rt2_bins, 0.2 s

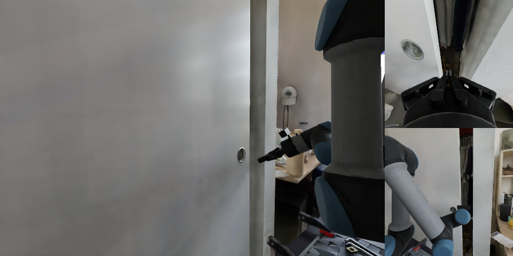R 500 -174 146, 81 28 -51, 32 -95 0, 1. Camera 23 579 395, 79 -60 -11, -60 -80 -3

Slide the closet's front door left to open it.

0 128 128 128 128 129 127 255
